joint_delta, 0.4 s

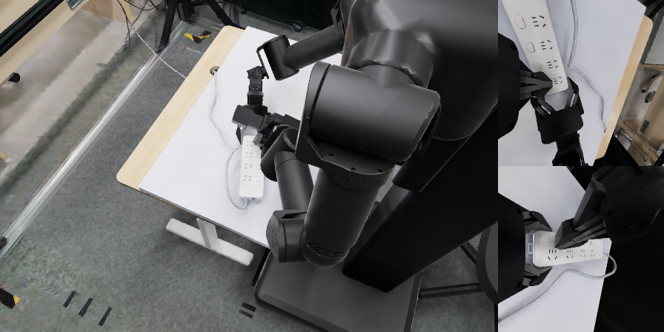R joints -16 -19 36 -52 24 -28 65, 277 -71 17, -26 66 -70, 93 37 0, 71. L joints -1 18 -60 -97 68 12 55, 255 -57 60, 44 -24 -86, 7 -95 30, 0. Camera 20 525 976, 21 -46 -86, -91 -41 -1

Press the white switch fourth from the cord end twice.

R500500500500500500500487 L500502501485502503505500
